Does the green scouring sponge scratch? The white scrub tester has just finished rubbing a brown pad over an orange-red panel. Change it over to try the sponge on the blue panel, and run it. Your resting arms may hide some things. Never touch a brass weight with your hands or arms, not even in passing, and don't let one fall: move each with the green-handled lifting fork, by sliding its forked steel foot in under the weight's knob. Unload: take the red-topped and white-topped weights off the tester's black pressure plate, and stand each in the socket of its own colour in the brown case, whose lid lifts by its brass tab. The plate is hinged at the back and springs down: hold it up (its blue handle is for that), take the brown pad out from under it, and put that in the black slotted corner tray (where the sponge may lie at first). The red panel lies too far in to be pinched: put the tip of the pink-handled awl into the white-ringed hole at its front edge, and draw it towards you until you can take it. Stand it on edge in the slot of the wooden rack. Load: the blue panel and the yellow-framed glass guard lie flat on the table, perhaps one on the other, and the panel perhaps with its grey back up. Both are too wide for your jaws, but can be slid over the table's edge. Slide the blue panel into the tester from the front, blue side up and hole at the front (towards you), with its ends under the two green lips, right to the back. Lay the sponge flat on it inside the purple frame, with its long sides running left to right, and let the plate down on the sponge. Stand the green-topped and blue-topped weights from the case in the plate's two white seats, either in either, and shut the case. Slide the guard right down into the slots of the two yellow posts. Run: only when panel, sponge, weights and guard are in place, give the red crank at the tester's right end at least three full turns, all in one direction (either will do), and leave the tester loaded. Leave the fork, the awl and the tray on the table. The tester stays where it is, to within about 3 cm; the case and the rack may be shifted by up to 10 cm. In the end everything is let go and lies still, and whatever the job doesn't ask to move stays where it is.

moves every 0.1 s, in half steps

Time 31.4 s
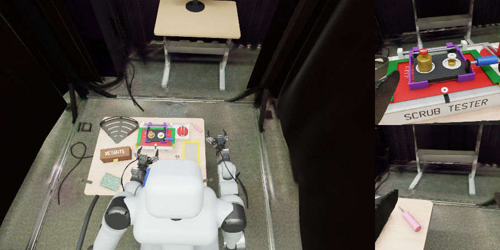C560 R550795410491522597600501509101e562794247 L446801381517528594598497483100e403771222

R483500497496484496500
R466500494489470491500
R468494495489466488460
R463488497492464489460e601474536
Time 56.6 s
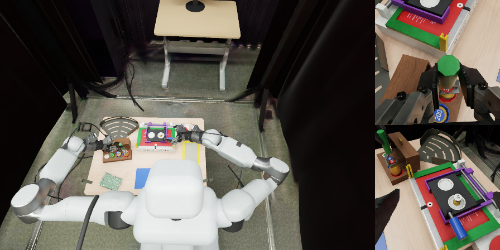C560 R473782394422551538543500590099e611743318 L400806383558574534550500413020e353712275

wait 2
L501504501
L501508501
L501512501
L499514501
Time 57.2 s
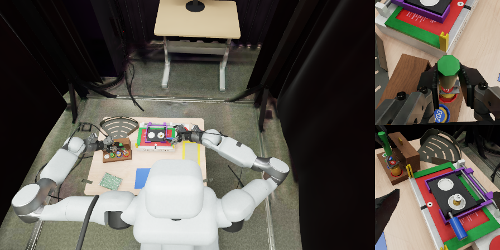C560 R473782394422551538543500590099e611743318 L401807383558574534550500413020e353713276

L499514501
L499516501
L500514500
L500514500
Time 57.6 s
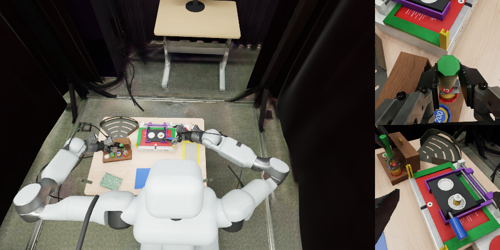C560 R473782394422551538543500590099e611743318 L401810383558574534550501413020e353714276

L499512499
L497508497
L504506487
L510504476
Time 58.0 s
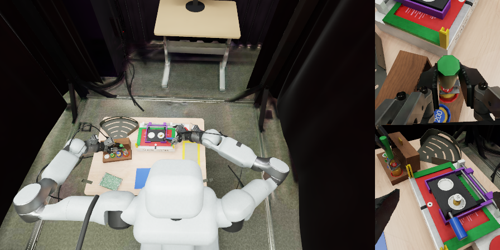C560 R473782394422551538543500590099e611743318 L401810382558574535550501414020e353713276

L516504468
L518506466
L523504461
L528502454
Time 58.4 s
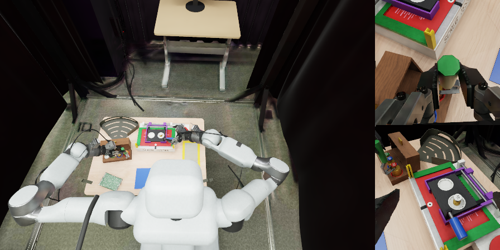C560 R473782394422551538543500590099e611743318 L404810376558574535550501414020e353709273

L539468471499512501490
L548434489499522501490
L558438525503520500490
L563468539503516500490
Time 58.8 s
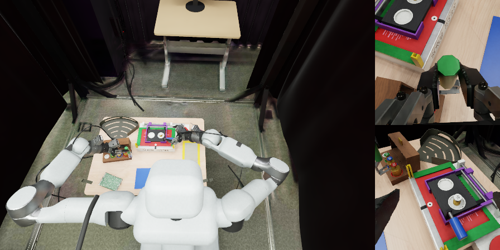C560 R473782394422551538543500590099e611743318 L414802375560575527540501408020e353709273

L570488538501516499490
L543488530501510499490
L542492532500508500490
L550498535501510501490
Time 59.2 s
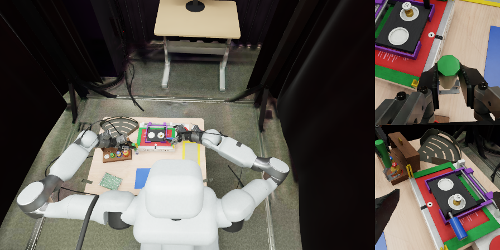C560 R473782394422551538543500590099e611743318 L424801381562575521532500405020e354719281

L569492542501514499490
L542494529501508499490e514548537
L543492533501508499490
L549500533500510500490
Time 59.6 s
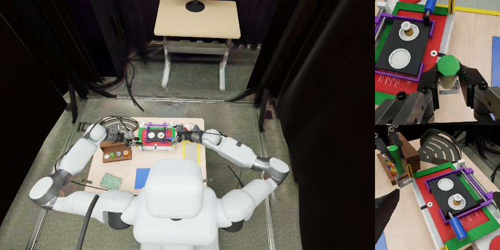C560 R473782394422551538543500590099e611743318 L435801387564575517524500403020e357729289

L567496541501514499490
L541496530500508500490
L542498529500508500490
L549500533500510500490
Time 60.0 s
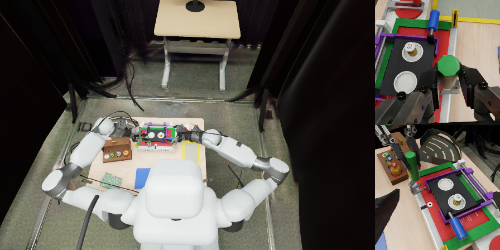C560 R473782394422551538543500590099e611743318 L445800393565575512517501401020e362737300

L562498535500512500490
L543500528500508500490
L534502523500506500490
L527508519499506501490
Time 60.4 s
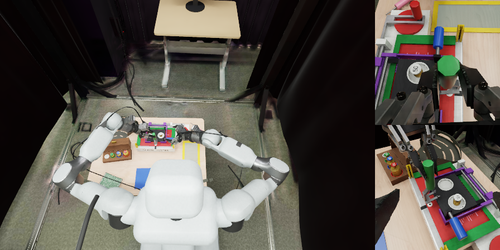C560 R473782394422551538543500590099e611743318 L454800398566575508511501401020e367741309

L528508517500508500490
L522508515
L517508512500504500490
L513506510
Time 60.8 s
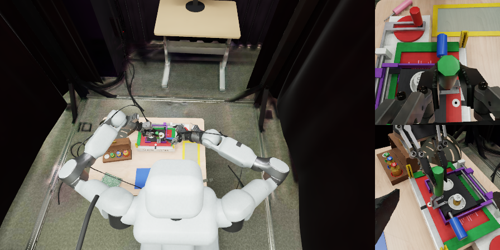C560 R473782394422551538543500590099e611743318 L458802401567574506507501400020e371743314

L511504509499504501490
L510504507e507490519
L513504507e505488517
L510506507500502500490
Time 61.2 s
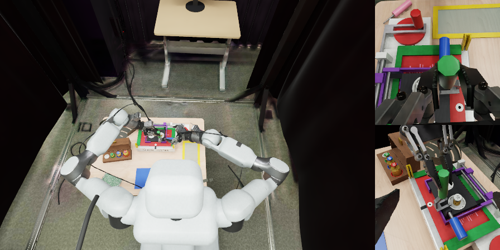C560 R473782394422551538543500590099e611743318 L460802402566575504505501400020e372742317

L506504503
hold
hold
hold
L498500513
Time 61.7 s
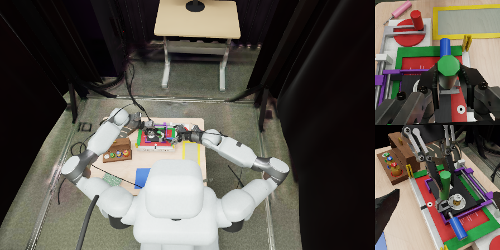C560 R473782394422551538543500590099e611743318 L461802403567574503504501400020e373742318

L500500525
L499502534
L498502532
Re504480507 L495502532
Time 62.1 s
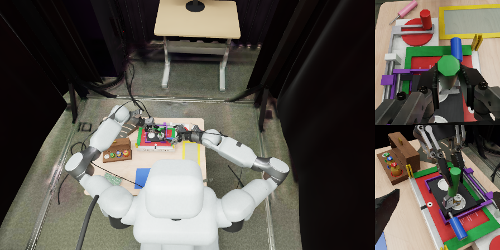C560 R473782394422550538544500590099e611743318 L461802408567574503504501400020e376742322

Re506478509 L497502534e516484529
L497502525e511482523
L495502515
L498492507
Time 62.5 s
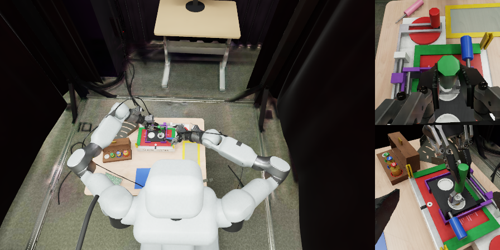C560 R474782394422551538544500590099e611741319 L460802412567574503504501400020e378740326

L500482503
Re504480507 L500464500
Re504480507 L500454497
L475458488500496500490e471468478
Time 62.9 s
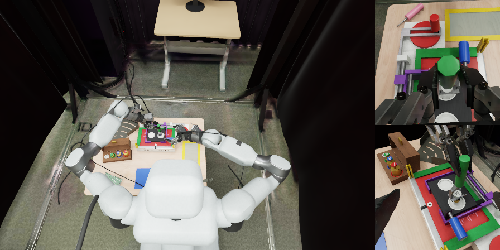C560 R473782394422551538543500590099e611739320 L460796412567574503505500400020e376738325

L448470478500492500490e457468458
L428486472500490503490
L461492480
L464492480500496500490
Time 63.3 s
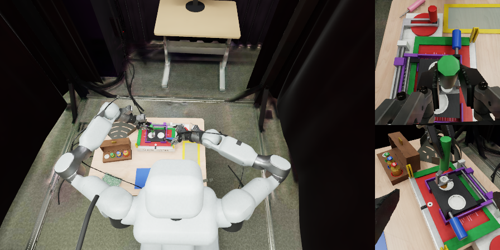C560 R473782394422551538543500590099e612738320 L449793407566575506510500400020e369733317

Re503484506 L451488472501496499490
Re503482506 L430488471501492501490
L458494479
L462492478500496500490
